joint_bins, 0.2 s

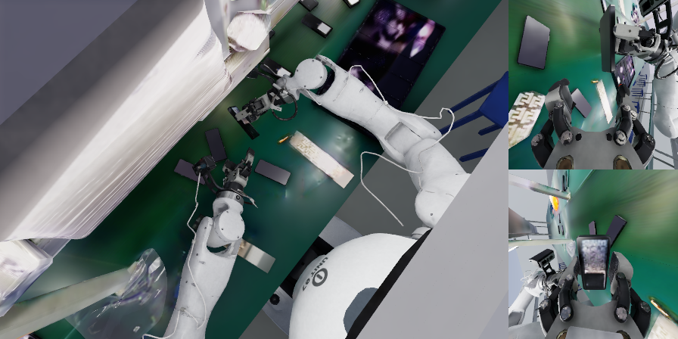R joints -58 -47 71 -81 9 6 61, 519 -222 160, 45 74 -50, 4 -58 -82, 54. L joints 35 -66 -12 -95 -18 21 -7, 430 -121 156, 43 -78 -45, -29 -60 75, 80. Camera 274 6 952, 13 -15 -98, -76 -65 0

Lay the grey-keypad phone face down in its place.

111 124 142 129 147 113 124 76 143 128 122 128 123 109 142 170
